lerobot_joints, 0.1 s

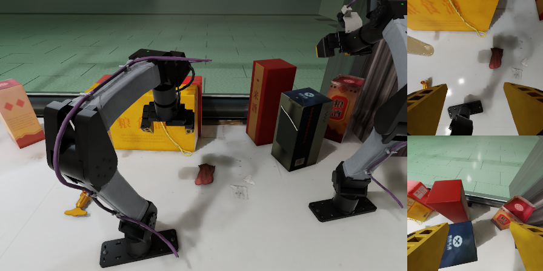R joints -19 68 102 -69 -15 -10, 282 -361 411, 83 -1 -55, -1 -100 0, 93. L joints -37 68 77 -78 -11 -22, 206 192 236, 39 -6 -92, -22 -97 -3, 91. Camera -433 238 619, 82 -19 -54, -22 -97 0
{"right_j1.pos": -19.0, "right_j2.pos": 67.9, "right_j3.pos": 101.9, "right_j4.pos": -68.8, "right_j5.pos": -15.5, "right_j6.pos": -10.2, "right_grip.pos": 100, "left_j1.pos": -36.8, "left_j2.pos": 67.6, "left_j3.pos": 76.9, "left_j4.pos": -78.5, "left_j5.pos": -10.5, "left_j6.pos": -22.0, "left_grip.pos": 98}

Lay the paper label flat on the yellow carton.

{"right_j1.pos": -19.0, "right_j2.pos": 67.9, "right_j3.pos": 101.9, "right_j4.pos": -68.8, "right_j5.pos": -15.5, "right_j6.pos": -10.2, "right_grip.pos": 100, "left_j1.pos": -55.7, "left_j2.pos": 69.1, "left_j3.pos": 71.3, "left_j4.pos": -72.4, "left_j5.pos": -20.4, "left_j6.pos": -42.5, "left_grip.pos": 90}
